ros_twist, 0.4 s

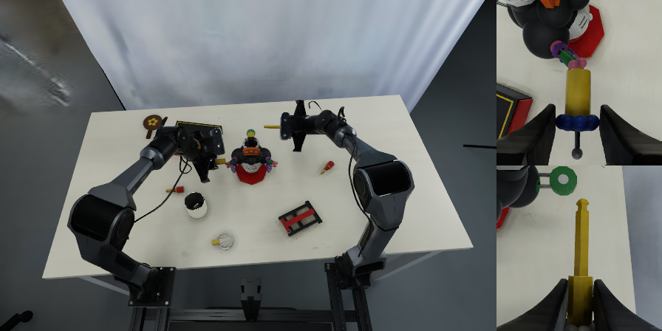R 454 -151 175, 56 39 -73, 81 -9 57, 18. L 326 98 179, 24 -37 -90, -97 -13 -21, 32. Camera -161 4 934, 53 -2 -85, -5 -100 -1

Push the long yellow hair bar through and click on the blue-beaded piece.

right_twist: {linear: {x: -0.079, y: 0.032, z: 0.015}, angular: {x: 0.02, y: -0.03, z: 0.10}}
right_gripper: {position: 0.003}
left_twist: {linear: {x: 0.094, y: -0.024, z: 0.011}, angular: {x: -0.13, y: -0.03, z: -0.22}}
left_gripper: {position: 0.020}
